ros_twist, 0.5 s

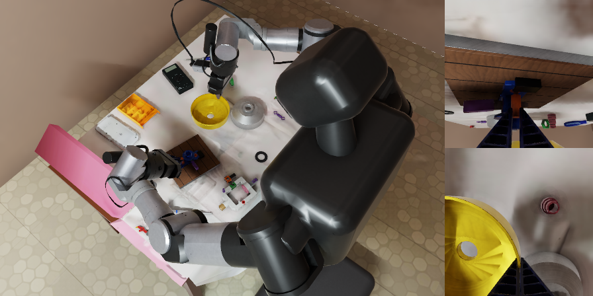R 487 -221 110, 16 9 -98, 22 -97 -6, 3. L 447 46 49, -1 -62 -79, 100 -3 0, 10. Camera -42 415 1153, 32 -39 -86, -78 -62 -1

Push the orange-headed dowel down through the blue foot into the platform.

right_twist: {linear: {x: 0.000, y: 0.000, z: 0.000}, angular: {x: 0.00, y: 0.00, z: 0.00}}
right_gripper: {position: 0.000}
left_twist: {linear: {x: -0.001, y: 0.002, z: -0.017}, angular: {x: 0.00, y: 0.00, z: 0.00}}
left_gripper: {position: 0.000}
